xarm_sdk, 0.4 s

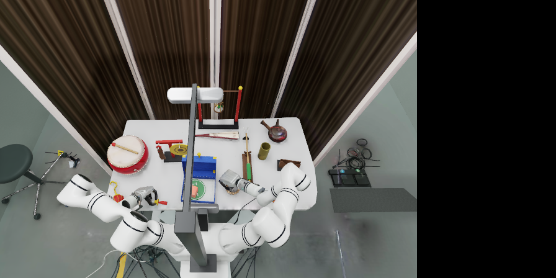R 318 -104 22, -29 27 -92, 69 72 -1, 0, tips -6 98 104, -25 104 139, -23 74 84, -38 78 71, -54 82 61. L 224 275 51, -35 -49 -80, 92 1 -40, 21, tips -6 95 113, 11 114 147, 15 79 82, 32 81 74, 49 84 68. Camera -158 -37 1309, 53 2 -85, 1 -100 -2
right.set_servo_cartesian([318.3, -104.3, 21.7, -179.5, -23.4, 136.2])
right.set_gripper_position(0)
right.move_thumb(-6.1, 98.2, 104.2)
right.move_index(-25.1, 103.9, 139.2)
right.move_middle(-23.4, 73.6, 84.4)
right.move_ring(-37.6, 78.0, 70.7)
right.move_little(-54.1, 82.3, 60.9)
left.set_servo_cartesian([223.7, 275.0, 50.5, -153.2, 26.5, 103.4])
left.set_gripper_position(171)
left.move_thumb(-6.0, 94.7, 112.7)
left.move_index(11.3, 113.7, 146.7)
left.move_middle(15.1, 79.5, 82.4)
left.move_ring(32.1, 80.9, 74.5)
left.move_little(49.1, 84.3, 67.6)

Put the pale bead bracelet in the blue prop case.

right.set_servo_cartesian([316.8, -104.3, 20.1, -179.6, -23.5, 136.6])
right.set_gripper_position(243)
right.move_thumb(-8.6, 96.4, 112.7)
right.move_index(-26.3, 116.0, 144.4)
left.set_servo_cartesian([223.8, 274.9, 50.6, -153.3, 26.5, 103.4])
left.set_gripper_position(0)
left.move_index(11.3, 113.6, 146.7)
